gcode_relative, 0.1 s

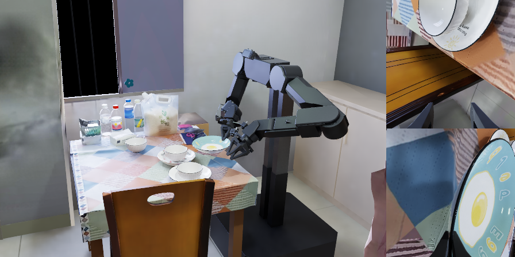R 244 49 105, 58 49 -66, 63 25 74, 3. L 330 313 137, 78 2 -63, -61 -22 -76, 33. Camera 974 1634 796, -31 -89 -34, -94 33 0

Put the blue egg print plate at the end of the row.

T1 G91 G1 X0.1 Y-0.4 Z0.4 A0.0 B0.0 C0.0 S0.0
T2 G91 G1 X0.0 Y0.0 Z0.0 A0.0 B0.0 C0.0 S34.0
